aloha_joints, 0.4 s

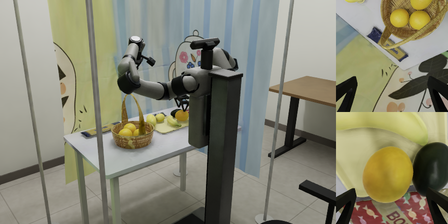R joints -47 58 -58 -113 -4 58 -61, 426 -240 96, 1 0 -100, 95 -31 1, 89. L joints 25 106 94 -133 36 -4 -98, 360 190 421, 33 -1 -95, -64 73 -23, 89. Camera -1107 1167 826, 72 -60 -34, -64 -77 0
[0.445, 1.855, 1.642, -2.316, 0.629, -0.074, -1.712, 0.99, -0.814, 1.018, -1.011, -1.968, -0.063, 1.008, -1.070, 0.99]

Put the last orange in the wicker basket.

[0.445, 1.855, 1.642, -2.316, 0.629, -0.074, -1.712, 0.99, -0.718, 0.960, -1.003, -1.900, -0.072, 1.013, -0.988, 1.00]
